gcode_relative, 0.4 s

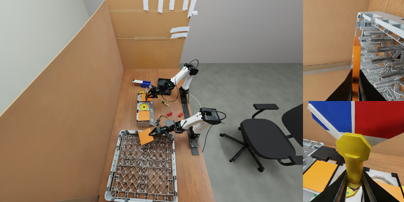R 420 -73 233, 92 27 -28, 28 -96 -1, 23. L 387 285 174, 94 21 -27, -26 -8 -96, 8. Camera 379 622 1060, 0 -61 -79, -100 0 0

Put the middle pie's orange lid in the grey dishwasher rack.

T1 G91 G1 X-23.1 Y-38.6 Z5.9 A-0.3 B1.4 C-2.3 S0.0
T2 G91 G1 X3.9 Y35.4 Z-3.9 A-0.5 B2.2 C3.4 S0.0
